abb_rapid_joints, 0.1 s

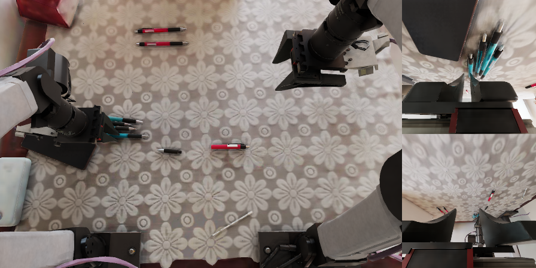R joints 1 108 94 -78 -7 91, 350 -171 136, -2 12 -99, -100 0 2, 60. L joints 7 94 51 -49 7 -80, 248 206 22, -3 -12 -99, 100 -5 -2, 14. Camera 85 -1 609, 28 -1 -96, -1 -100 0
T_ROB_R: MoveAbsJ [0.7,107.9,94.4,-77.6,-6.6,90.7], vmax, fine, tool0;
T_ROB_R: g_MoveTo 60.2;
T_ROB_L: MoveAbsJ [6.9,94.2,51.0,-49.1,6.6,-80.1], vmax, fine, tool0;
T_ROB_L: g_MoveTo 13.7;

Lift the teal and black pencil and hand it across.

T_ROB_R: g_MoveTo 60.4;
T_ROB_L: MoveAbsJ [6.9,96.8,51.2,-47.0,6.7,-80.5], vmax, fine, tool0;
